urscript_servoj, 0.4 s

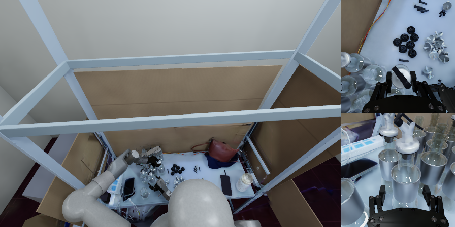R joints 4 0 -57 -86 6 13 -12, 379 211 76, 69 67 -26, 70 -71 0, 68. L joints 76 122 -58 -93 -67 20 -38, 476 169 186, 24 -61 -76, -93 -36 0, 33. Camera -47 78 1229, 71 -1 -71, -4 -100 -2
servoj([0.0650, 0.0025, -0.9993, -1.4923, 0.0960, 0.2223, -0.2019]) # right
rq_move(5) # right
servoj([1.3324, 2.1258, -1.0146, -1.6223, -1.1696, 0.3570, -0.6639]) # left
rq_move(133) # left

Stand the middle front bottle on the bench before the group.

servoj([0.1636, -0.0349, -1.0456, -1.3788, 0.1738, 0.1874, -0.2395]) # right
rq_move(15) # right
servoj([1.3537, 2.1573, -0.9863, -1.6055, -1.1876, 0.3180, -0.6317]) # left
rq_move(255) # left
